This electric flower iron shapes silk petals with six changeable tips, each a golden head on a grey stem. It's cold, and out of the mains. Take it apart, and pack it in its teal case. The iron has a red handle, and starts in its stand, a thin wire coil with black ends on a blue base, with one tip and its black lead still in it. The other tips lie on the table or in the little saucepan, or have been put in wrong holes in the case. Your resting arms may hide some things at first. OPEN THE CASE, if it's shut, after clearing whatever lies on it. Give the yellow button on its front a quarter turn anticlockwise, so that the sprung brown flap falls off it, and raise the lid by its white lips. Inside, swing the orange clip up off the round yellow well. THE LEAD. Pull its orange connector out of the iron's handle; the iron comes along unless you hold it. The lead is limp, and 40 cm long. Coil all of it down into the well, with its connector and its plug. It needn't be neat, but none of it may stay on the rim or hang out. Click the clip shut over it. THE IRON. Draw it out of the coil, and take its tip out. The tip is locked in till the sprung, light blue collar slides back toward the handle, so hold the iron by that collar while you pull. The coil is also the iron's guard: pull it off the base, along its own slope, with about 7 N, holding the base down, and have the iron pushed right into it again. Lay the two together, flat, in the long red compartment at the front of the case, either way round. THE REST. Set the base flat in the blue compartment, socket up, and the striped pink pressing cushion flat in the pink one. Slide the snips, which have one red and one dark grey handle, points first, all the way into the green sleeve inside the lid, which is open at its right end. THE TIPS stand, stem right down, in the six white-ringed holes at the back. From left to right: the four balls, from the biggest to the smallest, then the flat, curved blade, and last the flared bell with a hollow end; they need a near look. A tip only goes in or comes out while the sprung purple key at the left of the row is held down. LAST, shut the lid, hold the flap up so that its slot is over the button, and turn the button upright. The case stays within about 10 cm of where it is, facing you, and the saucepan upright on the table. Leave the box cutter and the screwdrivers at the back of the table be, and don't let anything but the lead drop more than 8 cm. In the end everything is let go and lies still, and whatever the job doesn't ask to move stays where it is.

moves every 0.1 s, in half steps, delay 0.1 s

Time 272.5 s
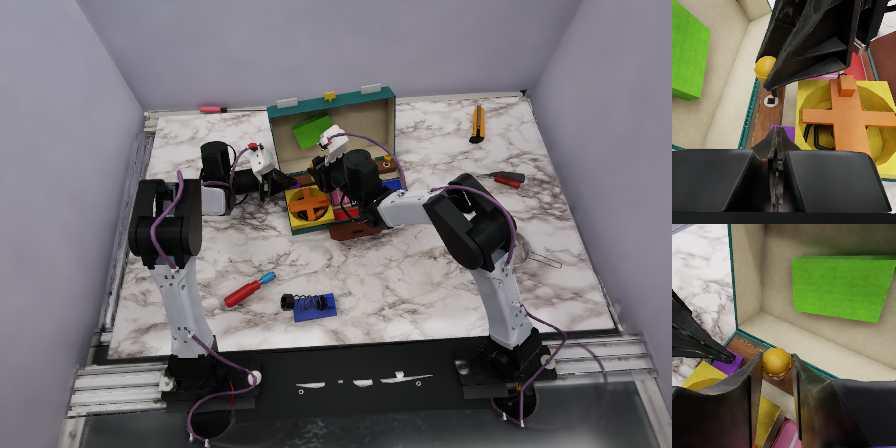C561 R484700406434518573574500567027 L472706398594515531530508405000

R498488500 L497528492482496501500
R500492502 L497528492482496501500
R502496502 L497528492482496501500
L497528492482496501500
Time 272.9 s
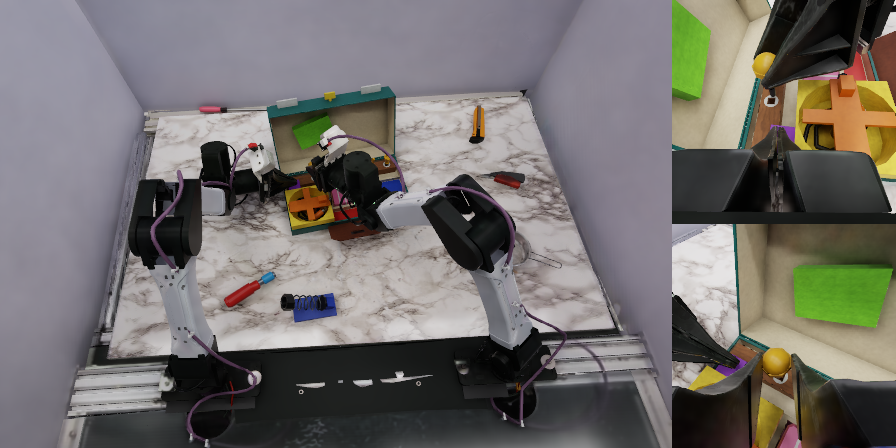C561 R483698406435515574575500566027 L472706398594515531530508405000

L497528492482496501500
L497528492482496501500
L497528492482496501500
R502502502 L497528492482496501500
R504504502 L497528492482496501500
R502506502 L497528492482496501500
R502512502 L497528492482496501500
R502516502 L497528492482496501500
R502520502 L497528492482496501500
R502526502 L497528492482496501500
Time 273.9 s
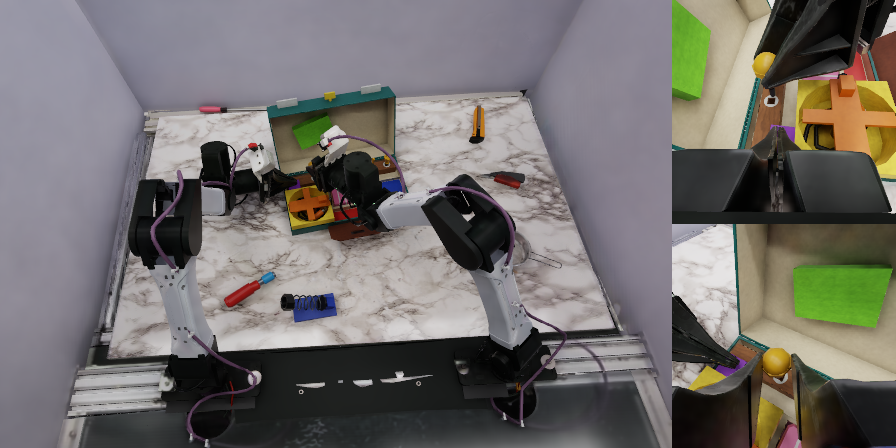C561 R483699406435515574575500566027 L472706398594515531530508405000

R502528502 L497528492482496501500
R502526502 L497528492482496501500
R502524504 L497528492482496501500
R500522504 L497528492482496501500
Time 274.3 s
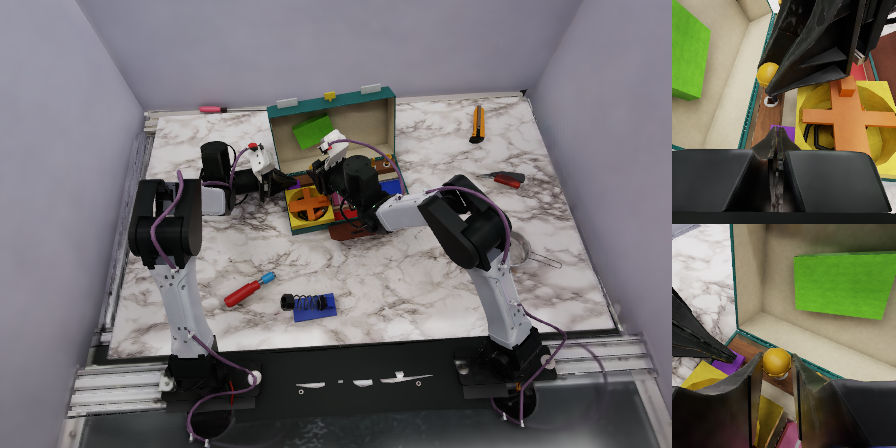C561 R483702406435515574575500566027 L472706398594515531530508405000

R502522502 L497528492482496501500
R502522502 L497528492482496501500
R504522500 L497528492482496501500
R504522500 L497528492482496501500
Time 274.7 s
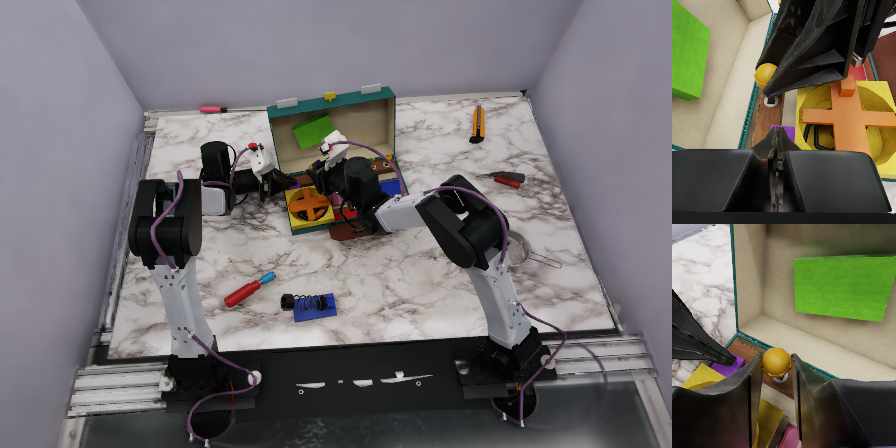C561 R483702406434513574575500566027 L472706398594515531530508405000

R504522500 L497528492482496501500
R504522500 L497528492482496501500
R504522500 L497528492482496501500
R504520500496500496490 L497528492482496501500
R502520498496500496490 L497528492482496501500
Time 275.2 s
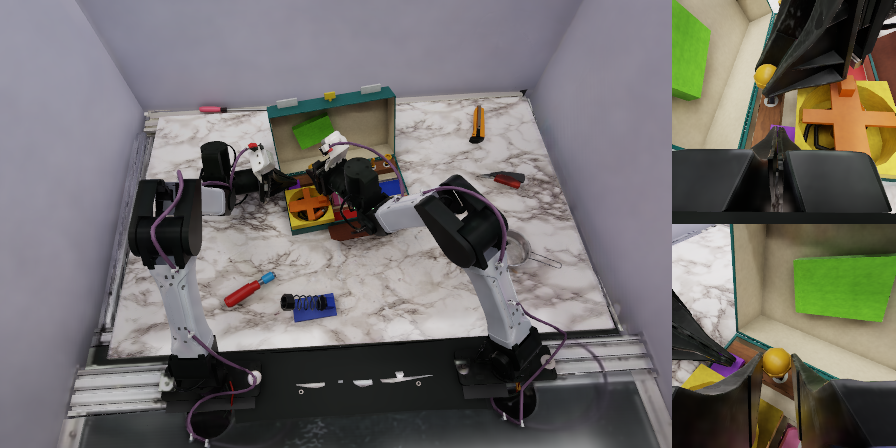C561 R483702407434512574575500566027 L472706398594515531530508405000

R502518498496500494490 L497528492482496501500
R502518496496500494490 L497528492482496501500
R502518498496500494490 L497528492482496501500
R502518498496500494490 L497528492482496501500
R504516498496500496490 L497528492482496501500
R504516498496500496490 L497528492482496501500
R502516498496500496490 L497528492482496501500
R502516498496500496490 L497528492482496501500
R502516498496500496490 L497528492482496501500
R502516498496500496490 L497528492482496501500
R502514498496500496490 L497528492482496501500
R502514498 L497528492482496501500
R502514498 L497528492482496501500
R502514498 L497528492482496501500
R502512498 L497528492482496501500
R502512498 L497528492482496501500
R502510498 L497528492482496501500
R500494498 L497528492482496501500
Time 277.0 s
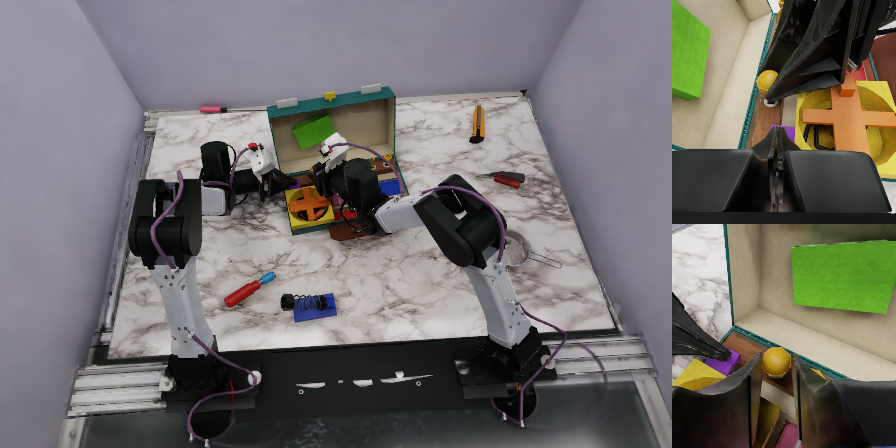C561 R484704407435515574575500566027 L472706398594515531530508405000

R500492500 L497528492482496501500
R498492500 L497528492484496501500
R498492498 L497528492482496501500
R500492498 L497528492482496501500
R500494498 L497528492482496501500
R500494498 L497528492482496501500
R500494498 L497528492484496501500
R500494498 L497528492482496501500
R500494498 L497528492482496501500
R498494500 L497528492482496501500
R498494502 L497528492482496501500
R496494502 L497528492484496501500
R498494502 L497528492482496501500
R498494502500498500514 L497528492482496501500
R496494502500498500508 L497528492482496501500
R496494502500498500507 L497528492482496501500
R494494500 L497528492482496501500
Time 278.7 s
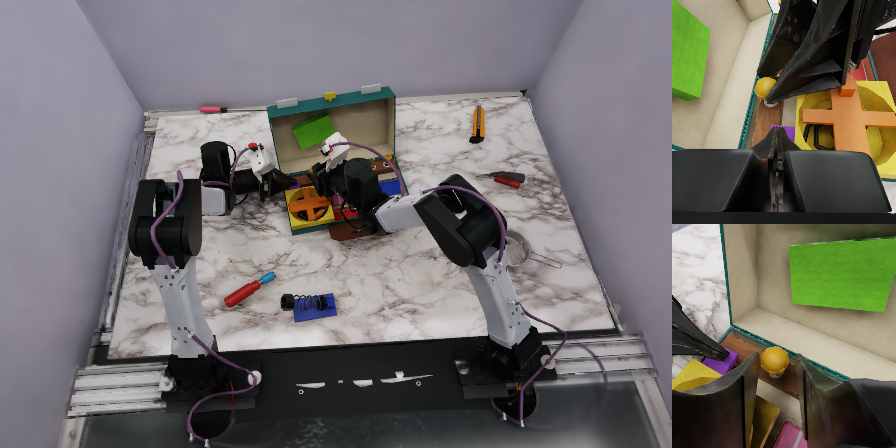C561 R484705407435516575576500566035 L472706398594515531530508405000

R494494500 L497528492482496501500
R494492500 L497528492482496501500
R502488476502490498500 L497528492482496501500
R511482449500482494500 L497528492482496501500
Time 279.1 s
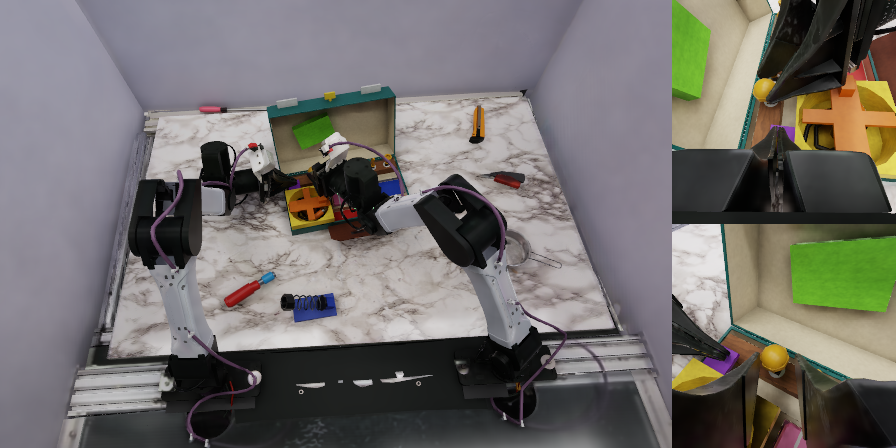C561 R484705407435516574575500566034 L472706398594515531530508405000

R517472423497472490500 L497528492482496501500
R515464399497460490500 L498530494482496501500
R508458409501460492500 L496530494484496501500
R502456412504458494500 L496530494484496501500
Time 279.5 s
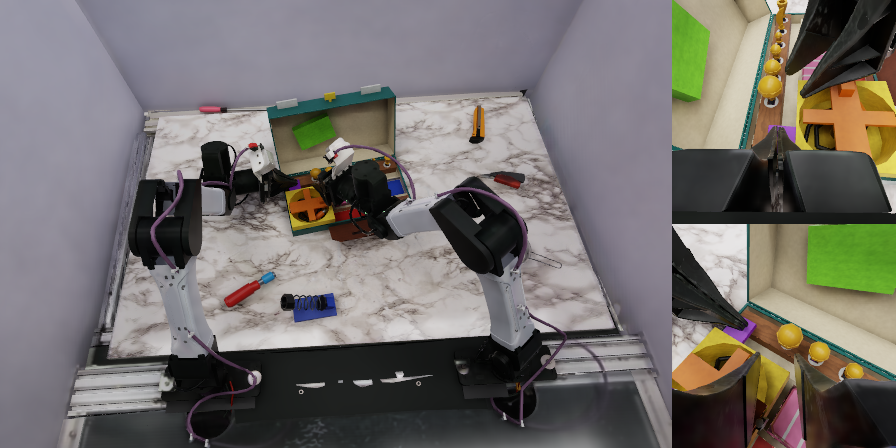C561 R488703397429524566568500573033 L472706398594515531530507405000

R500454410506458496500 L496530494484496501500
R500456406506458496500 L496530494484496501500
R502456404508460497516 L496530494484496501500
R496442410514460503516 L496530494484496501500
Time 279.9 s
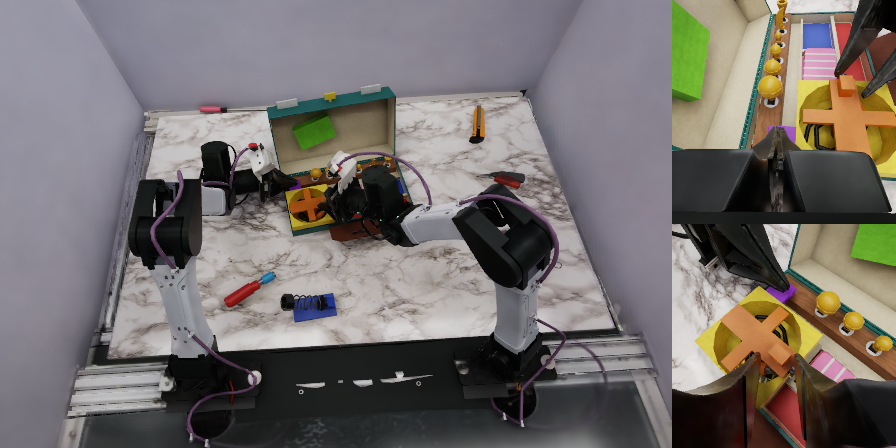C561 R491704382421534551554501584036 L472706398594515531530507405000

R492438410514460507512 L496530494484496501500
R487426417519460513500 L496530494484496501500
R485420421521460515500 L496530494484496501500
R485422423521462515500 L496530494484496501500
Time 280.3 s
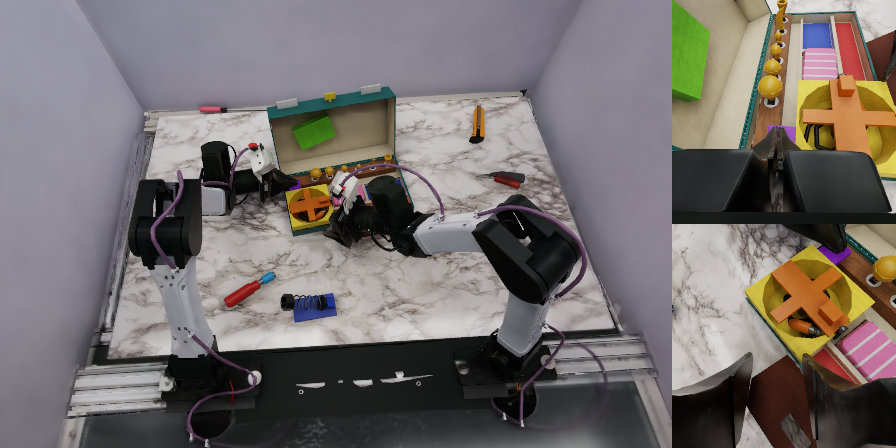C561 R494706366416542534539504592049 L472706398594515531530507405000

R487426421521462515500 L496522496482496501500
R487430419519462515500 L494516496480496501500
R489434423519462515500 L494510496478496501500
R487436423519460517500 L494502500480496501500
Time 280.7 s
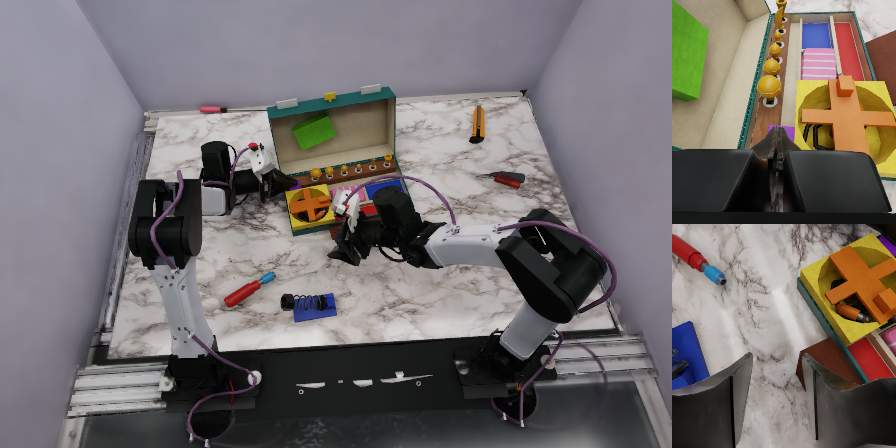C561 R496705352412545518523506597049 L472706397594515530530506405000

R487438421521460519500 L492492503486498501500
R485442427521462519500 L492486507490498501500
R481452425521460521500 L478476497494496502500
R479460427521460521500 L461468488496496504500
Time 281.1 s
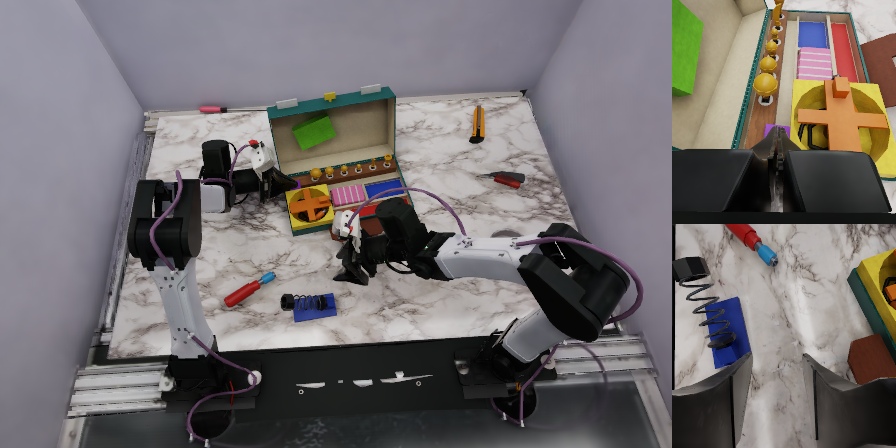C561 R498704338411546502506507600049 L472707396594517529530500404000

R478464441522466523500 L457466487498496504500
R475466454522468525500 L450466467501490508500
R468464466524472529500 L443464450507486510500
R465460478524476529500 L449460451513486509500
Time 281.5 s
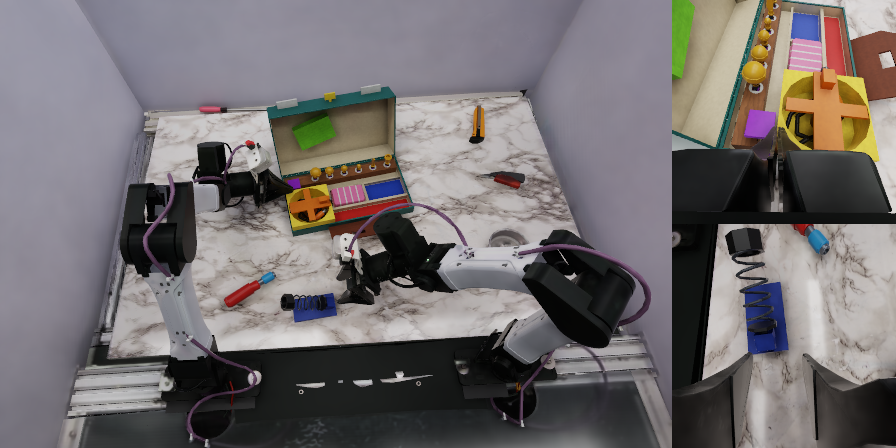C561 R499707326413548489491508599049 L469706391593522529531493405000

R461468488522484529500 L455462451513488509500
R458474501520490527500 L459462455517490509500
R458482507518494525500 L463462448517490509500
R461484511516496523500 L462458444519490509540
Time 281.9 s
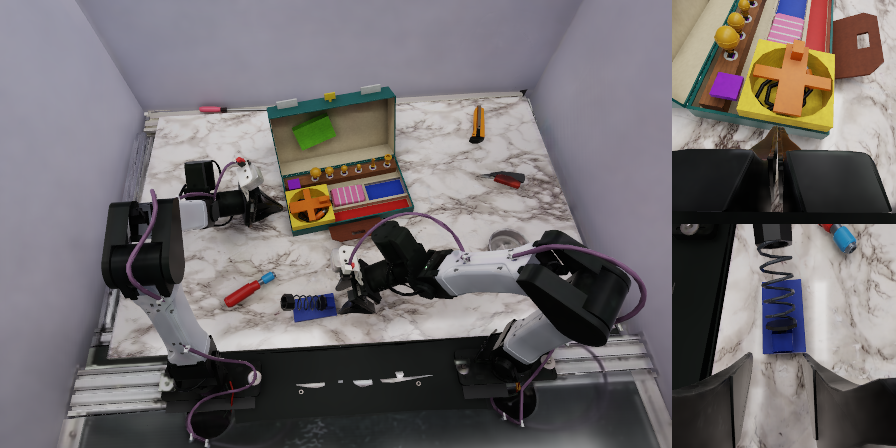C561 R499710322414548483485507599049 L464707378590528533537489408000

R461480513516496523500 L462458444519492509540
R461480515516498523500 L464462442519492509540
R459476517518498523500 L464468440517492509522
R459476517518498525500 L468474436515494509518
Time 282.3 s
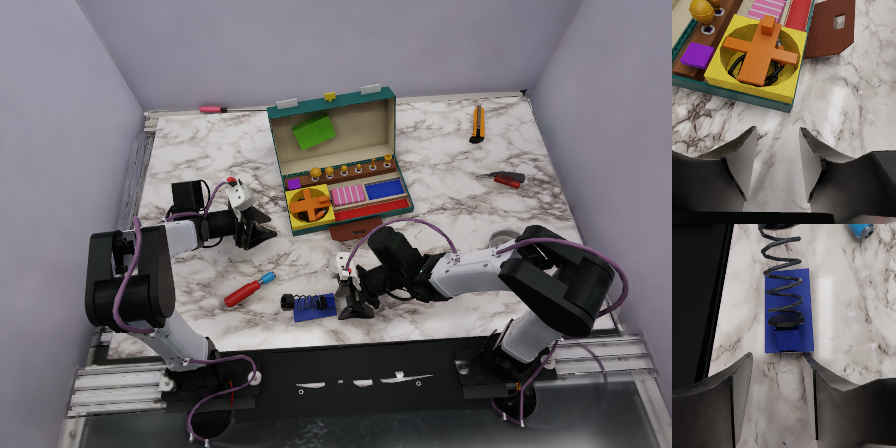C561 R499715320415549481484509598049 L460706364587532537542489410046

R457474521518500527500 L468476436512494507509
R457468523518500527500 L475476462514496505500
R457468523518500525500 L477480457514498505500
R461472519516500523500 L479482453512498505500
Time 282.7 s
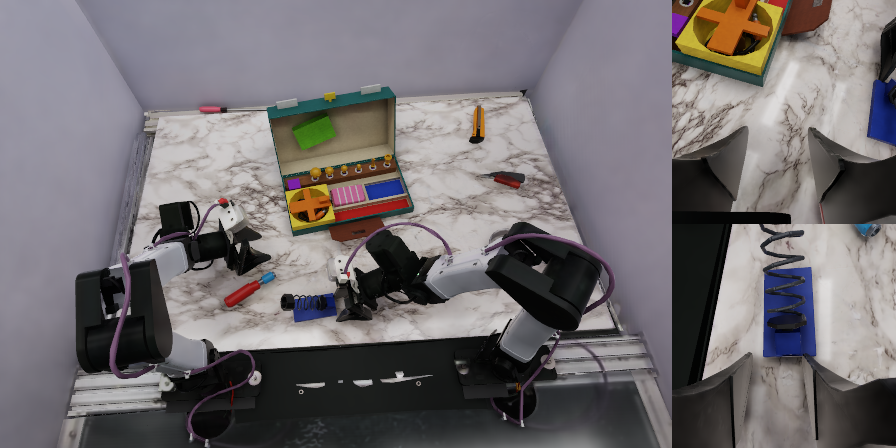C561 R497717320414548481483508598049 L457706352585535539545489412059

R461476519515500521500 L474484436512496505500
R465476516515500521500 L479480455514498505500
R469476516513502519500 L481480453514498505500
R471476514513502517500 L483482451514500505500
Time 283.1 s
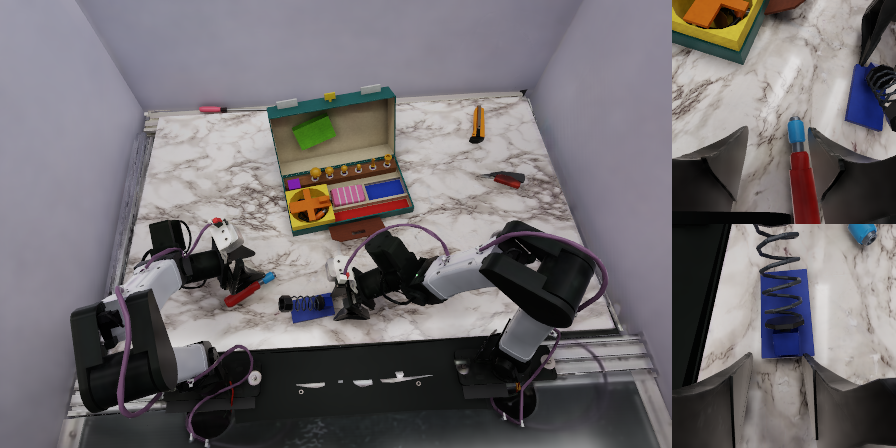C561 R496717321413546481482506598049 L454707342583538541548489413059

R473476514511502515500 L480484445514498505500
R475476514511502515500 L483480459514498505500
R475476514511502515500 L480482471516496505500
R477476514511502515500 L477482481518494505500
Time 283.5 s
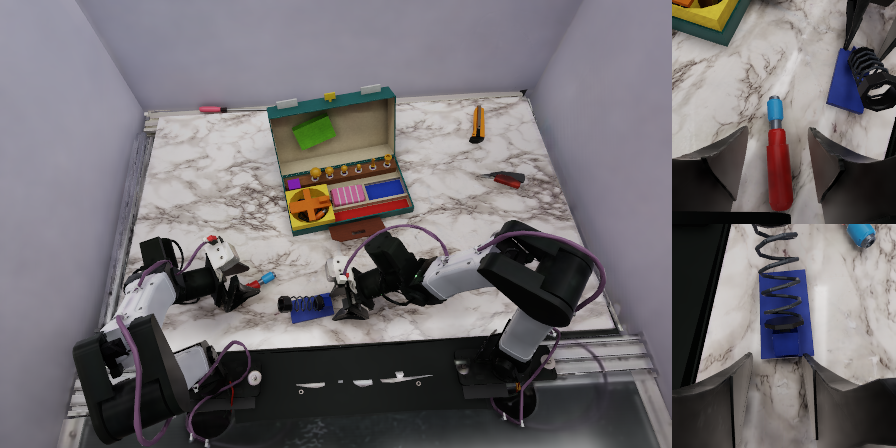C561 R495717321413545481482505598049 L452707332581540542550491414059

R479476513509502513500 L471482488518490505500
R481476513509502513500 L476482494518492505500
R483476511509500511500 L480486501518496505500
R485478511507500512500 L482490505516496503500
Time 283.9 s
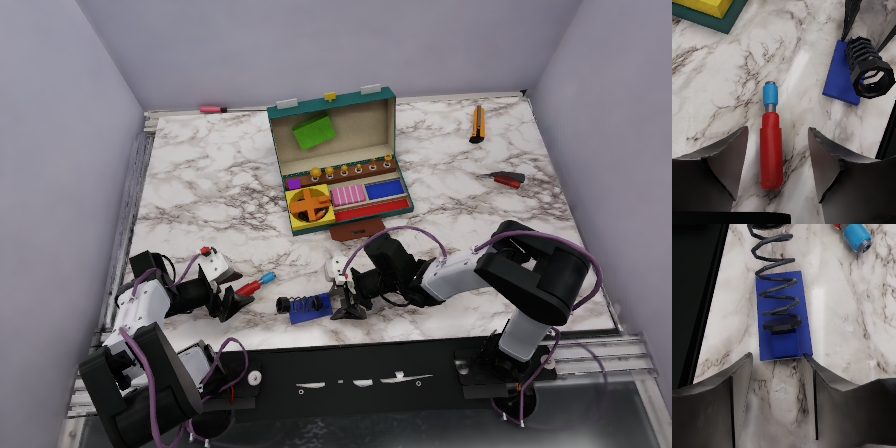C561 R494717321412544483483503598049 L449707328578540547554494416059

R489480509507500510500 L483496509514496503500
R492484507505500508500 L483498511512494501500
R496490502 L481500511512494501500
R500496500 L483496515512494501500
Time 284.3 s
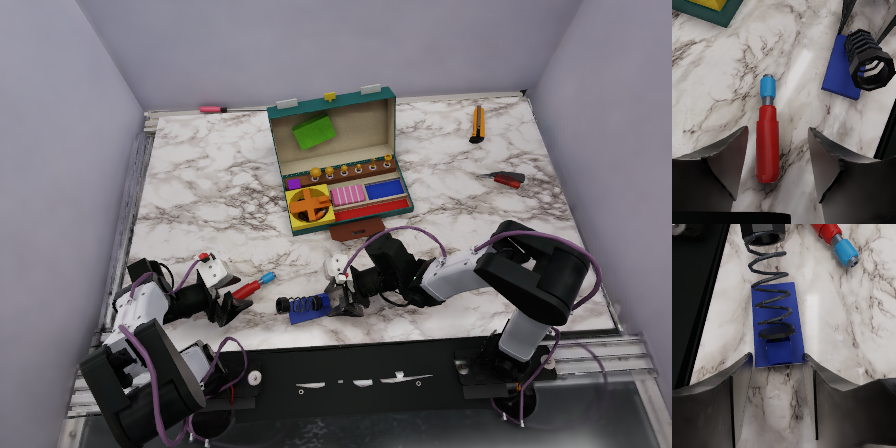C561 R492715322410541485483500599049 L448709327578540548555495416059

L483490517512496501500
L487486519514496503500
L485484521514496503500
L485484521512496501500
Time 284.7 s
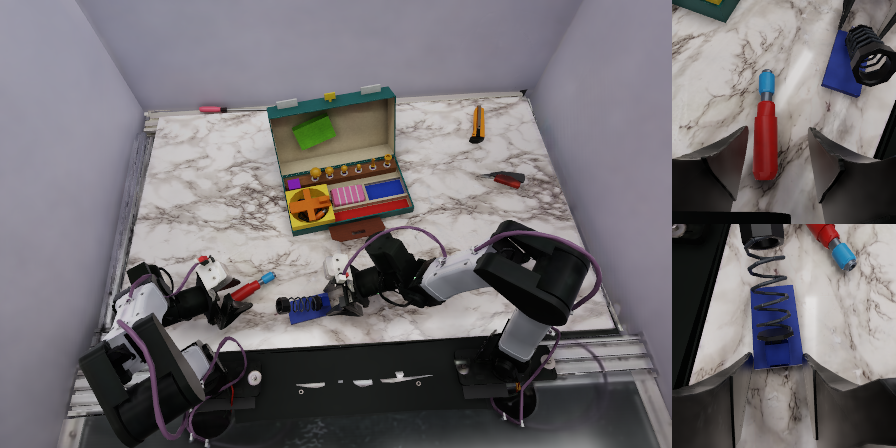C561 R492715323410540485483499599049 L448710326577540549555494417059

L485484523514496503500
L485484523512498503500
L489484521512498501500
L491484519510498501500
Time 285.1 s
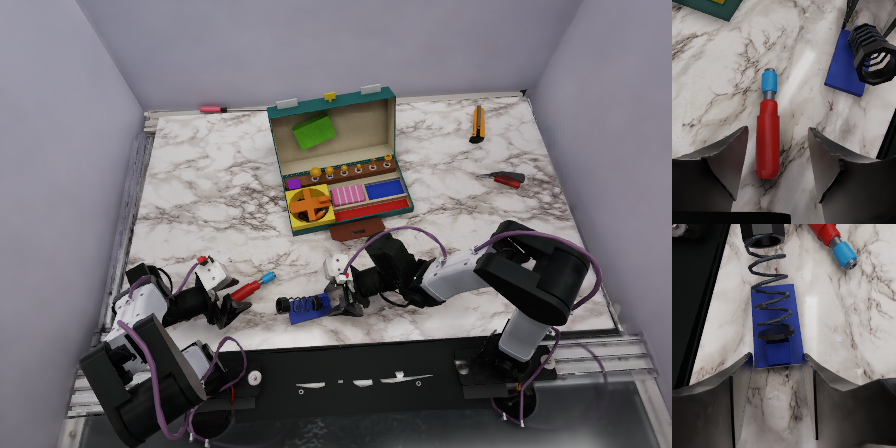C561 R492715322410541485483499599049 L447710326577540550556496418059

L493484516510500499500
L497486512508500499500
L500490506
L502496500
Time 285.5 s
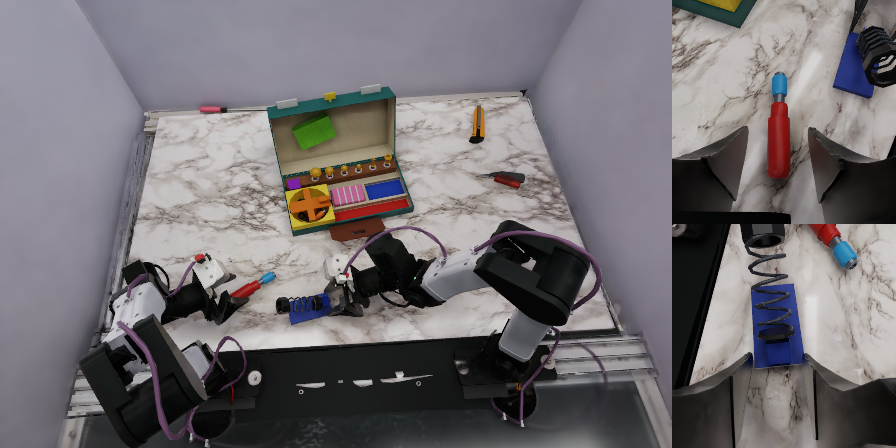C561 R492715322410541485483499599049 L446708329576539552557500418059

hold
hold
hold
hold
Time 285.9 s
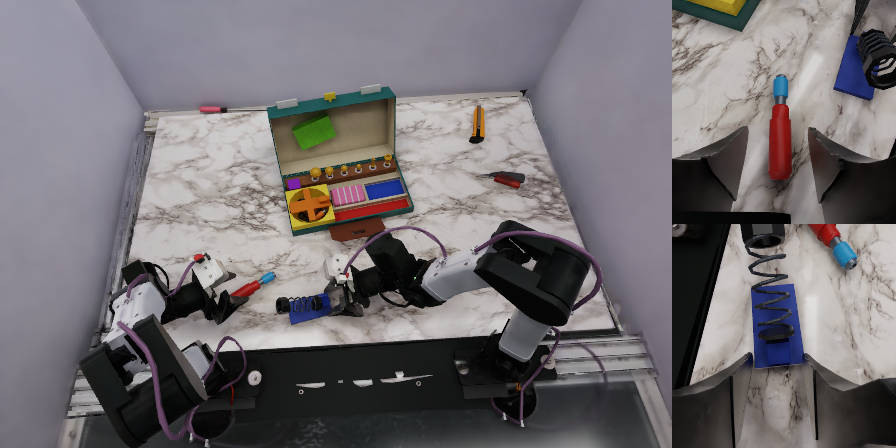C561 R492715322410541485483499599049 L446708329576538553557500418059

hold
R494500498500494500500 L503514512500498500500
R488500499500490500500 L504524524502496502500
R486500501500490500500 L504524524
R480498505502488502500 L507532514
R478500507504488502500 L505534510500498502500
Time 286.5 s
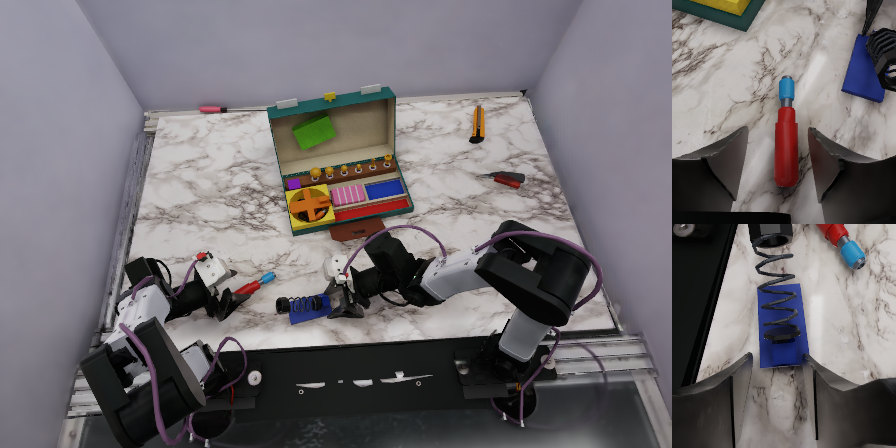C561 R492715321411541481480502598049 L446710331575538554558502418059

R478504505504488500500 L506538504
R484508505504492500500 L508532499
R488508507504494500500 L506530496
R490508505 L507528491496500498500
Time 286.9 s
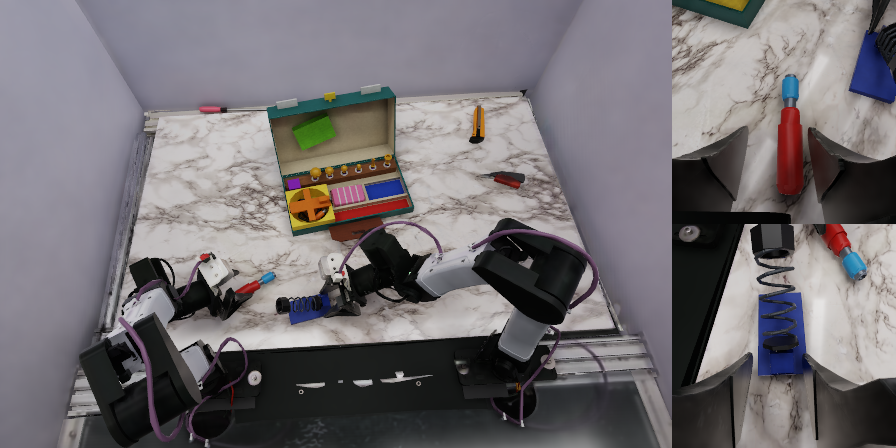C561 R490714321411540478477501597049 L446712333575537555558504419059

R490508507 L511532485492502497500
R490508507 L513534483490502497500
R490506507 L511532483492502497500
R490504507 L511526485
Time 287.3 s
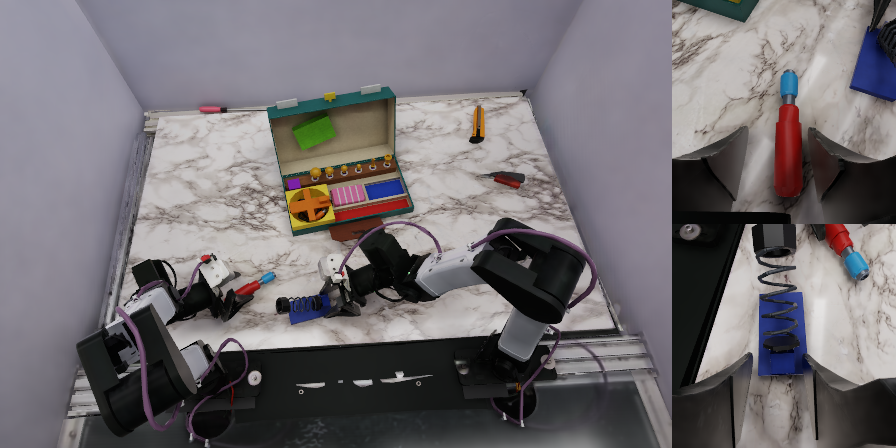C561 R490715321412541477476501597049 L446715332575537554558501419059

R494500504 L509522487
R496500502 L507516490
L507514490
L507514490
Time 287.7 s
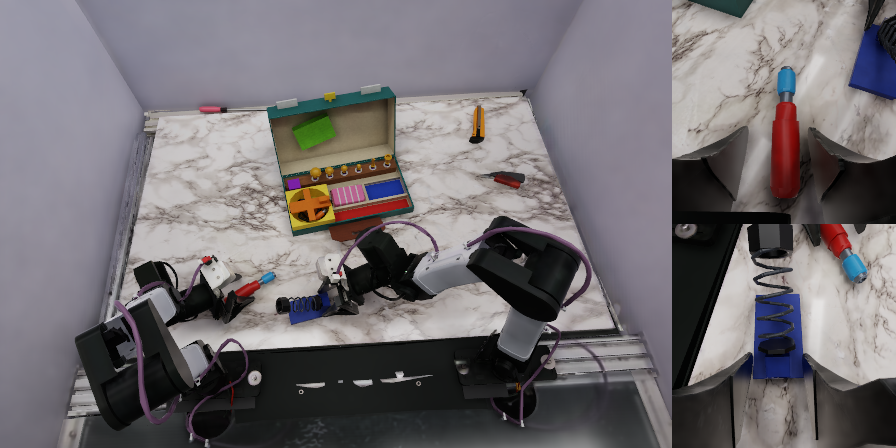C561 R489715322412541477475500597049 L447716332575537554558500419059

L507514490
L507512491
L504508496
L502504498
